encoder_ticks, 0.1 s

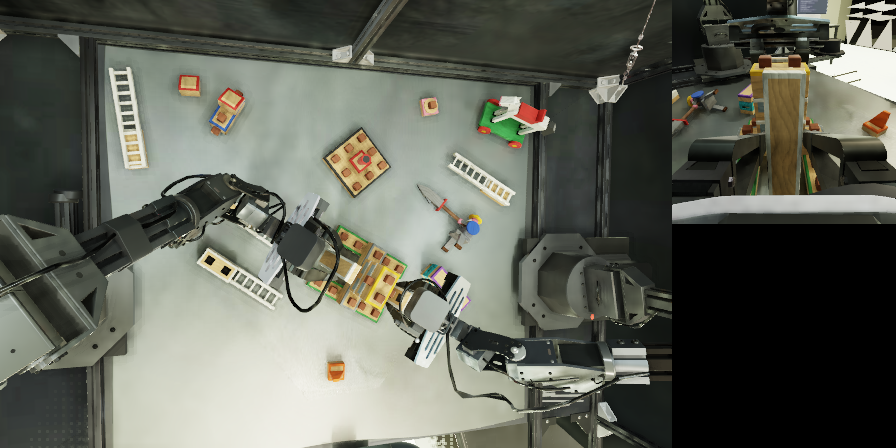R joints 10 3 33 -36 36 66, -4 -67 82, 26 44 -86, -87 50 0, 31. L joints 33 16 42 -103 65 150, 57 43 97, -50 -83 -26, -85 52 0, 31. Camera 144 198 711, -3 -24 -97, 1 -97 24
2163,2077,2429,1643,2457,2805,31,2422,2234,2530,876,2789,3760,31

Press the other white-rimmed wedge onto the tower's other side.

2163,2077,2429,1643,2457,2805,0,2399,2272,2527,819,2776,3794,0
